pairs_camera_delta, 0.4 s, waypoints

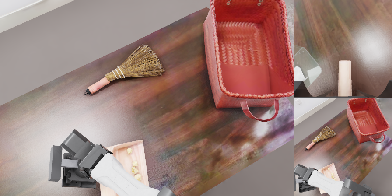R -193 250 929, -52 46 72, -9 -87 49, 47. Camera 1005, 0 -33 -94

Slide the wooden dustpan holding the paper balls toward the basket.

position x=-5 y=+6 z=+10 rotation rx=+0.1 ry=+1.6 rz=+0.6 grip=+2
